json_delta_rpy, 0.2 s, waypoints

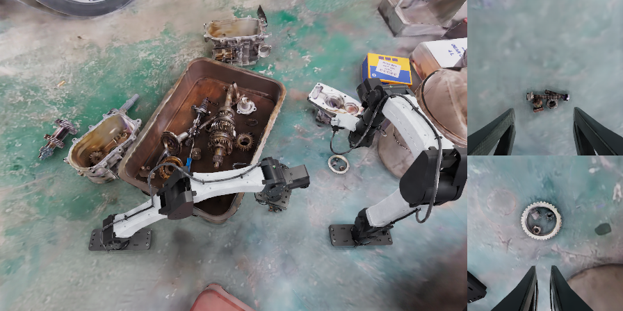R 276 -388 151, -1 0 -100, 89 -46 -1, 15. L 112 -117 53, 3 -15 -99, -37 -92 13, 55. Camera -170 23 928, 47 0 -88, -2 -100 0

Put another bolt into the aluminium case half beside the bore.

{"right": {"rotation": {"roll": 0.0, "pitch": 0.1, "yaw": -0.3}, "grip": 0.13}, "left": {"position": {"x": 0.0, "y": 0.1, "z": -2.1}, "rotation": {"roll": -0.4, "pitch": 0.2, "yaw": 0.0}}}
